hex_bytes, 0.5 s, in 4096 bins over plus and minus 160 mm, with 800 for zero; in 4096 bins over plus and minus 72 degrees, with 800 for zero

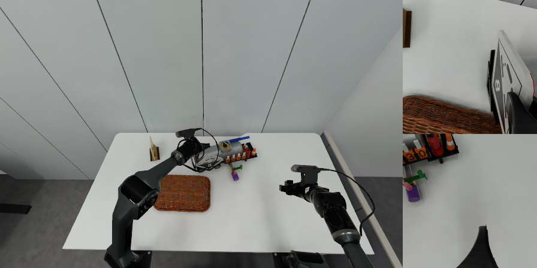R 358 701 309, 5 79 61, 100 0 -8, 60. L -62 759 515, -10 87 49, 97 -2 25, 4. Camera 955, -1 77 63, 100 2 0

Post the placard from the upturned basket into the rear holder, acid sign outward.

8008008008008008006717D37F0859800800800FFF
